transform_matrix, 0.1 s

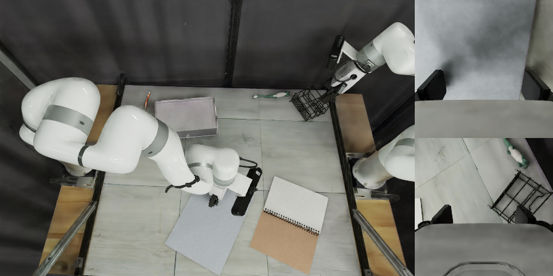R 246 -353 181, -9 41 -91, 87 -41 -27, 89. L -88 13 2, -5 2 -100, 91 -41 -5, 89. Camera -344 56 984, 44 1 -90, 4 -100 1
right matrix: 0.481 0.872 -0.087 0.246 0.816 -0.410 0.408 -0.353 0.320 -0.267 -0.909 0.181; gripper: 0.089
left matrix: 0.410 0.911 -0.052 -0.088 0.912 -0.410 0.016 0.013 -0.006 -0.054 -0.999 0.002; gripper: 0.089

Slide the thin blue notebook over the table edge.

right matrix: 0.482 0.872 -0.085 0.246 0.815 -0.411 0.409 -0.353 0.321 -0.267 -0.909 0.181
left matrix: 0.403 0.914 -0.052 -0.104 0.915 -0.402 0.016 0.021 -0.006 -0.054 -0.999 0.002
